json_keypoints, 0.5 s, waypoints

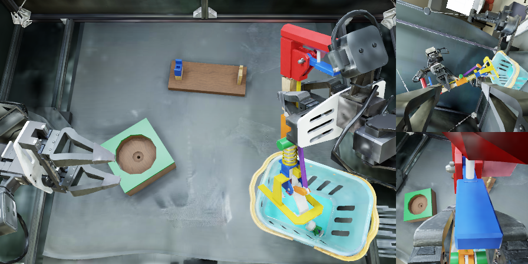R -25 -139 404, 64 47 -60, 46 -87 -19, 19. L -154 134 402, -18 -98 -5, -28 10 -96, 60. Camera -248 -5 862, 32 2 -95, 2 -100 -2
{"right": {"points": [-101.9, -195.6, 476.7, -33.8, -122.2, 407.7, -16.0, -155.7, 400.5]}, "left": {"points": [-132.0, 251.6, 408.1, -164.6, 137.6, 364.0, -142.6, 129.7, 440.2]}}

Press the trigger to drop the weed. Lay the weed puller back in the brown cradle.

{"right": {"points": [-71.1, -157.4, 464.6, 0.1, -109.2, 380.2, 3.6, -128.1, 374.8]}, "left": {"points": [-130.0, 266.3, 386.9, -168.2, 156.5, 336.9, -149.5, 144.2, 414.0]}}
